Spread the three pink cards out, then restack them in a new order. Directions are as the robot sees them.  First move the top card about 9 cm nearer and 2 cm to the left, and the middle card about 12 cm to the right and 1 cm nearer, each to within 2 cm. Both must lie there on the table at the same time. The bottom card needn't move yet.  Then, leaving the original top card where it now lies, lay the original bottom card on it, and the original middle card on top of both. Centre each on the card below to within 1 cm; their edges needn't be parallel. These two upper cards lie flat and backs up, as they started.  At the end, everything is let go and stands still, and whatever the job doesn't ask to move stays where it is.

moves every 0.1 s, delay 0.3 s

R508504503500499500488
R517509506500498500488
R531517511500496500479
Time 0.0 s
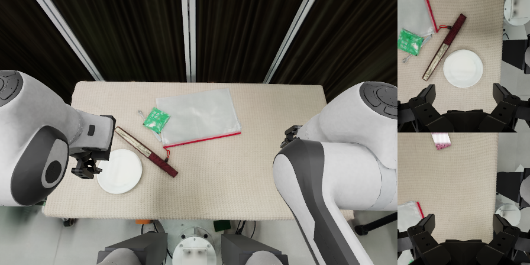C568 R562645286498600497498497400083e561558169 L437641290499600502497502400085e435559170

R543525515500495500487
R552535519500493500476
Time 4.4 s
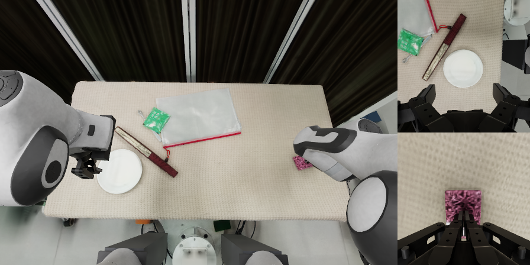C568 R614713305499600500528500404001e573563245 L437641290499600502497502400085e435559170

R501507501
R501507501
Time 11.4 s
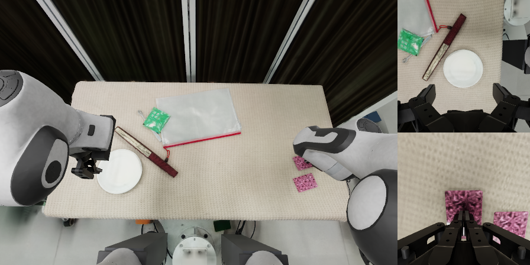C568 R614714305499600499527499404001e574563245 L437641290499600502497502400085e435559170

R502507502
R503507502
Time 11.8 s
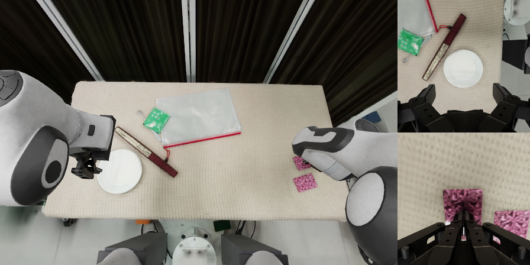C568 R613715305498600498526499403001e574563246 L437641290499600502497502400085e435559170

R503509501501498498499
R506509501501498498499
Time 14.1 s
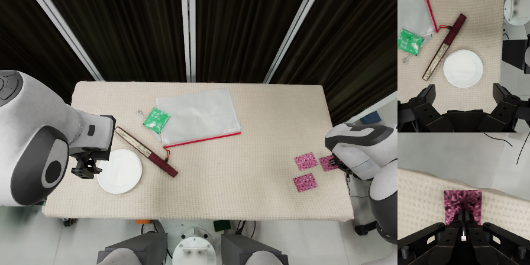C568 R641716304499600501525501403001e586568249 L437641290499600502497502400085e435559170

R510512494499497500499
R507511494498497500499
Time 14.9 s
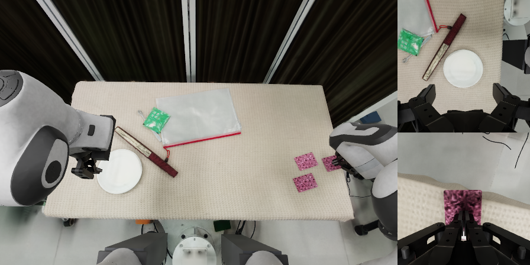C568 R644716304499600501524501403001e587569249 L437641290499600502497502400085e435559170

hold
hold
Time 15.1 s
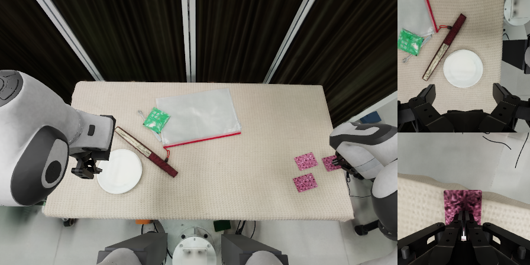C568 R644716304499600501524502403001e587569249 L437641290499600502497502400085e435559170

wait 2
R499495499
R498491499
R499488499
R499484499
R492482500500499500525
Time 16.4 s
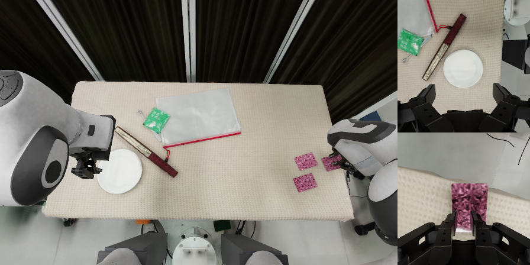C568 R637713306498600501526501403029e583567248 L437641290499600502497502400085e435559170

R462506497501498497539
R479507496502499497531
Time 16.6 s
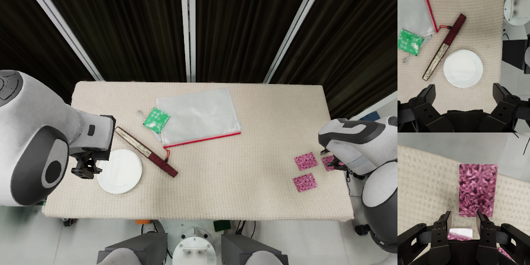C568 R626714307497600498528499404050e579566248 L437641290499600502497502400085e435559170

R491507495502500497522
R499506496503500497514
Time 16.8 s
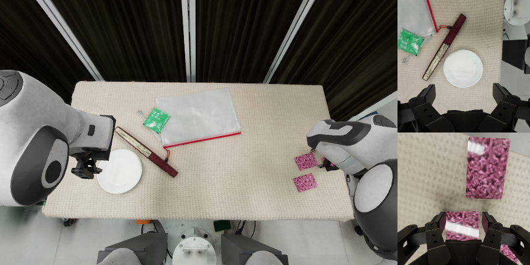C568 R621715307497600497529498404062e578565248 L437641290499600502497502400085e435559170

R502506498503501497506
R502504499503501497500
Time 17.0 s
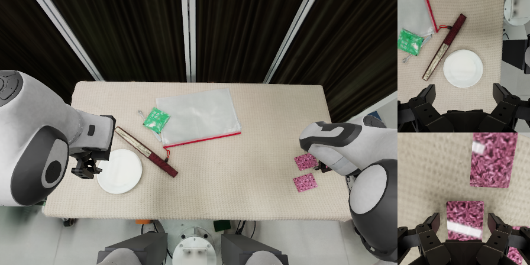C568 R618716306497600497530498405079e577565248 L437641290499600502497502400085e435559170

R502503500503501497500
R502501500503501498500
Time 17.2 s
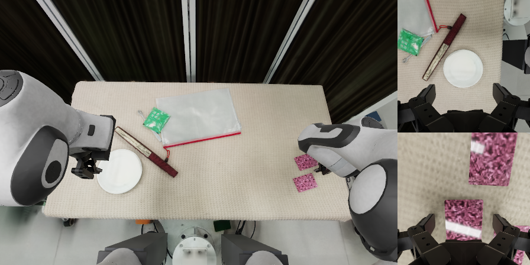C568 R618717306498600497530498405085e577566249 L437641290499600502497502400085e435559170

R501500500503501498500
R501500500503501498500
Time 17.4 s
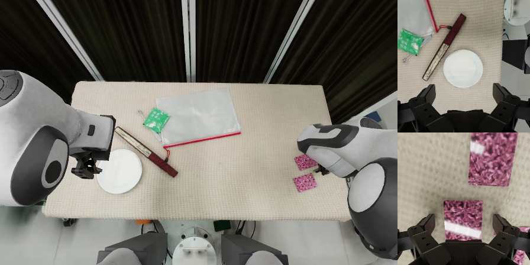C568 R618718306498600497530498405085e577566249 L437641290499600502497502400085e435559170

R501500500503501498500
hold
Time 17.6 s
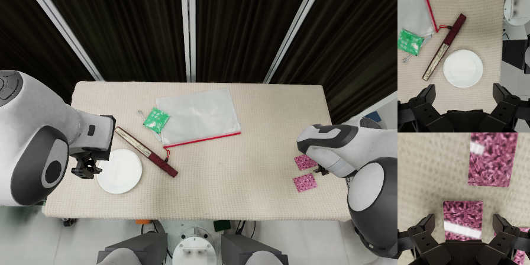C568 R618718306498600497530498405085e577566249 L437641290499600502497502400085e435559170

R500499499501500499488
R500498499500500499488
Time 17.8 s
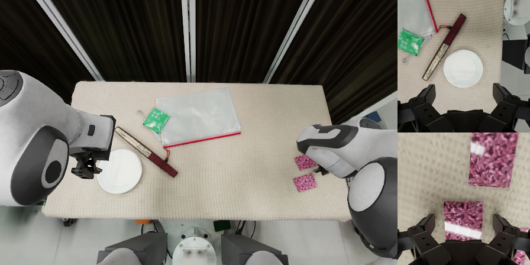C568 R619718306499600499530499405085e577566249 L437641290499600502497502400085e435559170

R500498500500500499491
R500498500
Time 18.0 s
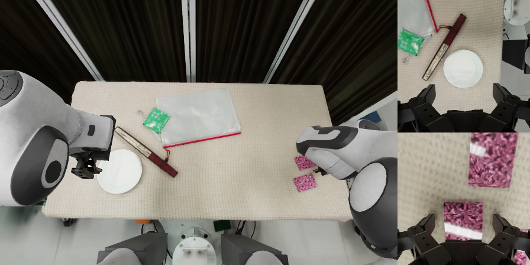C568 R619718306499600499529500404081e578566249 L437641290499600502497502400085e435559170

R500498499
R500498499
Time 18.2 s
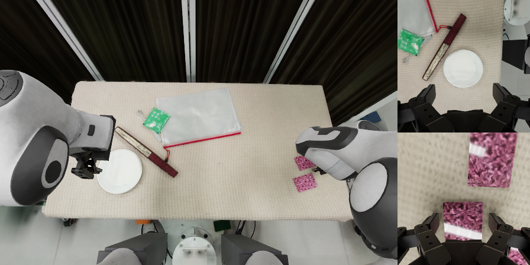C568 R619718306500600500529500404072e578566249 L437641290499600502497502400085e435559170

R500498499
R500498499
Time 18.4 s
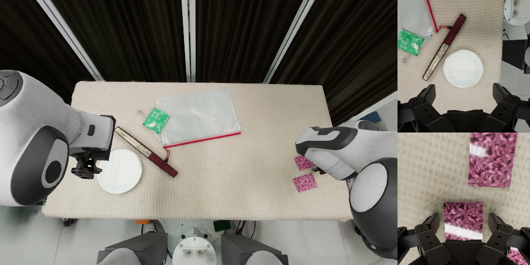C568 R619718306500600500529500404072e578566249 L437641290499600502497502400085e435559170

R500498499
R500498499
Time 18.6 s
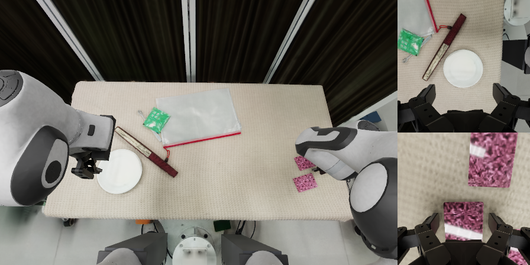C568 R619718306500600500529500404072e578566249 L437641290499600502497502400085e435559170

R500498499500500500491
R500499499500500500491
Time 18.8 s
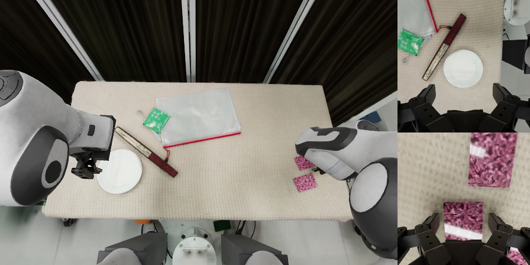C568 R619718306500600500529500404071e578566249 L437641290499600502497502400085e435559170

R501499499500500500494
R501501498
hold
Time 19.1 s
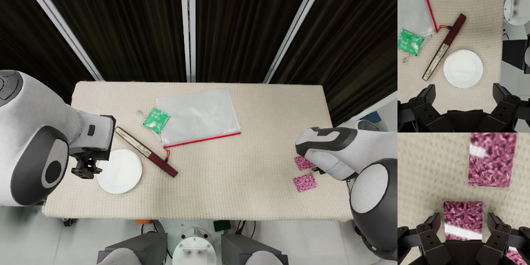C568 R619717306500600500529500404063e577566248 L437641290499600502497502400085e435559170

hold
hold
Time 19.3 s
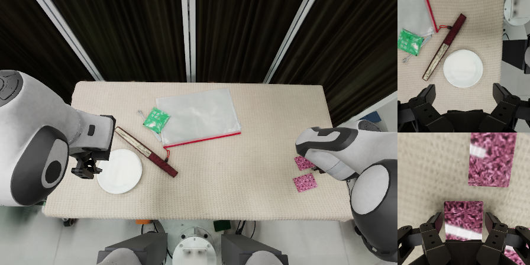C568 R619718306500600500529500404063e577566248 L437641290499600502497502400085e435559170

hold
hold
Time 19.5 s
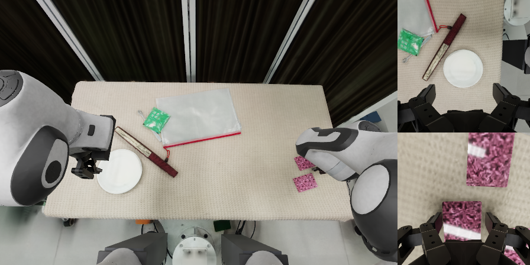C568 R619718306500600500529500404063e577566248 L437641290499600502497502400085e435559170

hold
R500500501500500500493
R500500501500500500493
R501500500500500501490
R501501499499500501494
R501500499
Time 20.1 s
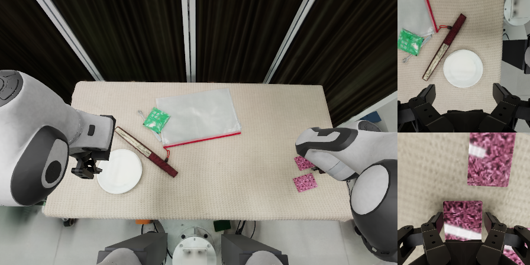C568 R618717306500600500529500404056e577565248 L437641290499600502497502400085e435559170

R501499498
R500491499
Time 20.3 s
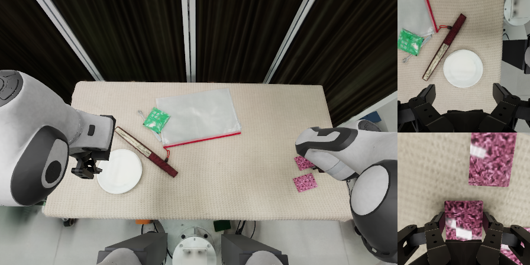C568 R618717306501600500529500404051e577565248 L437641290499600502497502400085e435559170

R499482499
R496476493
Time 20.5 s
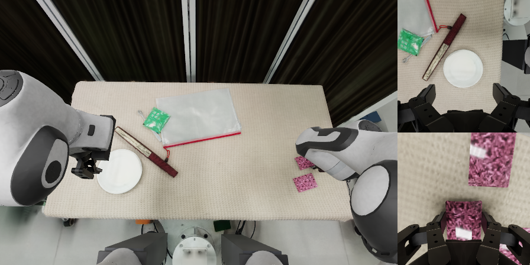C568 R619717306501600500529500404051e577565248 L437641290499600502497502400085e435559170

R493472487
R488477472500501501500
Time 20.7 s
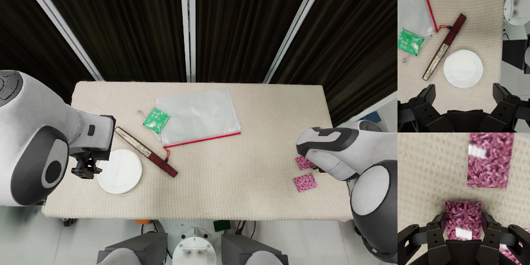C568 R619716306501600500529500404051e577565247 L437641290499600502497502400085e435559170

R484484458501502500500
R481492449
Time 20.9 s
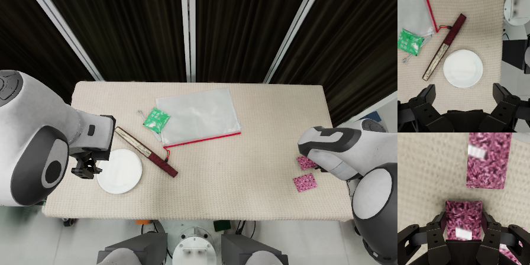C568 R620713305501600500530500405051e576563244 L437641290499600502497502400085e435559170

R481497447502502500500
R484501456502502499500
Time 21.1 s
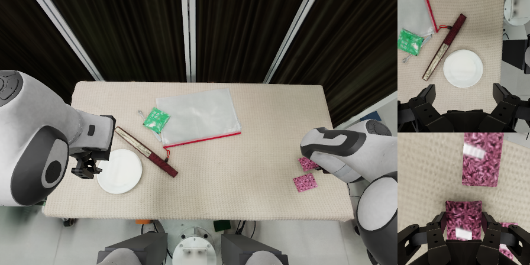C568 R618711299500600499529499404051e575560240 L437641290499600502497502400085e435559170

R487502466
R493504480
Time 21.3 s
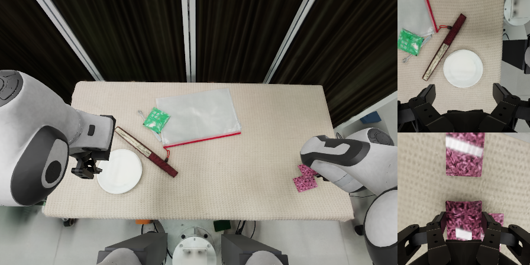C568 R617711293500600499528499404051e575559237 L437641290499600502497502400085e435559170

R497507491
R500504498
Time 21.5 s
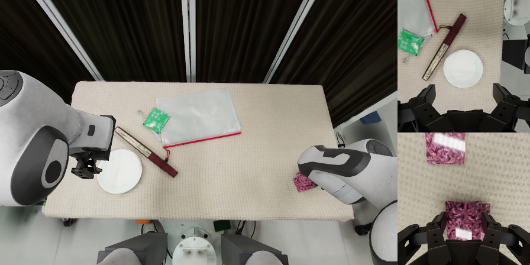C568 R614713286500600499527499404051e575558235 L437641290499600502497502400085e435559170

R501503501
R501502502
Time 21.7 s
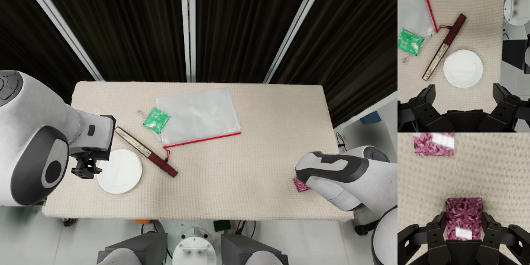C568 R613713284501600499527499404051e574558234 L437641290499600502497502400085e435559170

R501502502
R501502502
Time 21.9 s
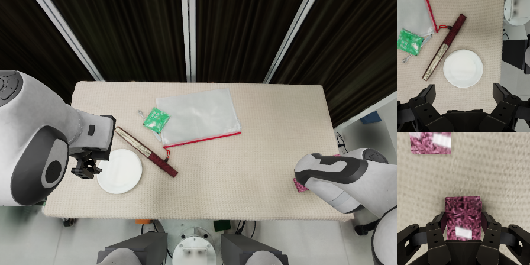C568 R613714284501600499527499404051e574558234 L437641290499600502497502400085e435559170

R501502502
R501502501
R501502500
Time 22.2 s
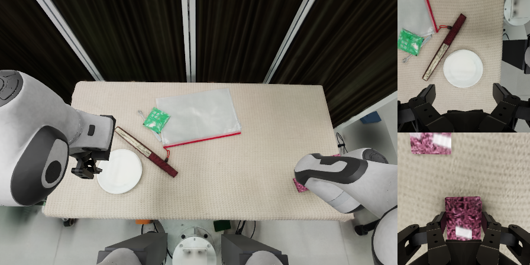C568 R613714284501600500527500404051e575558234 L437641290499600502497502400085e435559170

R501502500
hold
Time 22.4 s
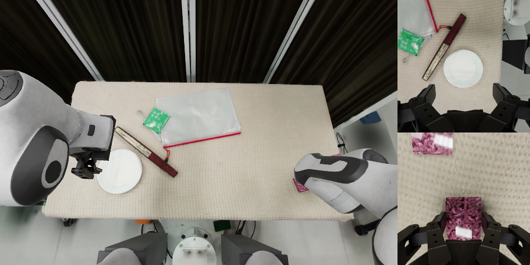C568 R613714284501600501527500404051e575558234 L437641290499600502497502400085e435559170

hold
hold
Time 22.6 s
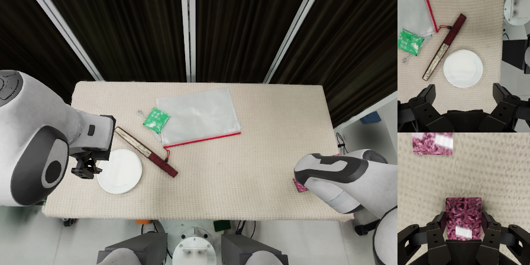C568 R613714284501600501527501404051e575558235 L437641290499600502497502400085e435559170

hold
hold
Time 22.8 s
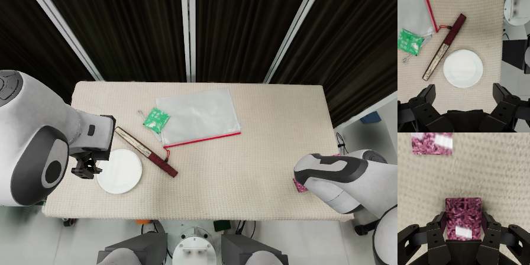C568 R613714284501600501527500404051e575558235 L437641290499600502497502400085e435559170

R501502502
R501505503499501501500
R501506503
R502507503
R503506504
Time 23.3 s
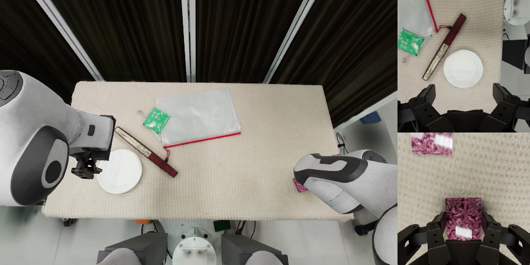C568 R613714284501600501527501404051e575558235 L437641290499600502497502400085e435559170

R503504504
R503502504500500500521
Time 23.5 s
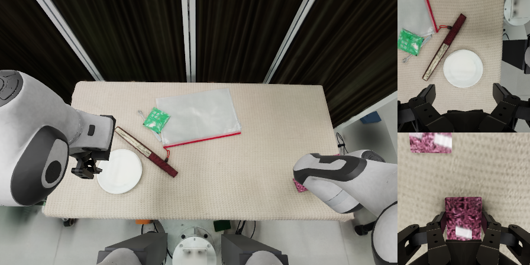C568 R613715284500600500527500404051e575558236 L437641290499600502497502400085e435559170

R503501504500500500521
R503494504500500500518
